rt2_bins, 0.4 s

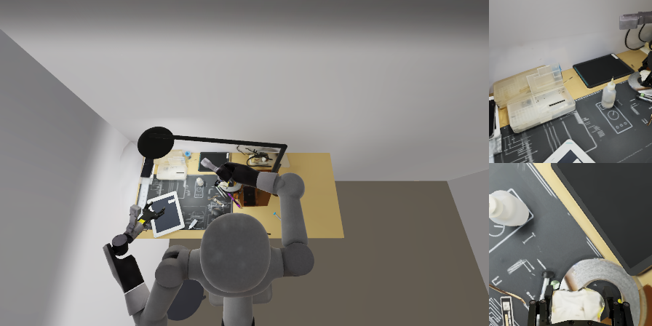R 436 106 66, 17 19 -97, 77 -64 1, 60. L 258 436 174, 75 -31 -58, -40 -92 -2, 69. Camera 79 -25 1312, 35 -2 -94, -2 -100 1

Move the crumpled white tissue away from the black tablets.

0 100 189 118 141 118 129 58 128 128 128 128 128 128 0
